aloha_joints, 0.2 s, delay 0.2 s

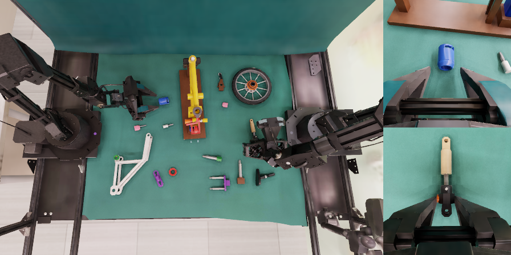R joints 27 2 54 -30 47 134, -35 -246 19, 40 4 -92, 12 -99 0, 25. L joints 37 13 69 29 -52 -5, 135 160 28, 17 -84 -51, -98 -20 1, 46. Camera -150 25 793, 22 -2 -97, 0 -100 2
[0.651, 0.227, 1.203, 0.506, -0.906, -0.086, 0.75, 0.476, 0.029, 0.940, -0.520, 0.822, 2.343, 0.41]

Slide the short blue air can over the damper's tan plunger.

[0.608, 0.296, 1.143, 0.463, -0.928, -0.068, 0.76, 0.476, 0.029, 0.940, -0.520, 0.822, 2.343, 0.00]
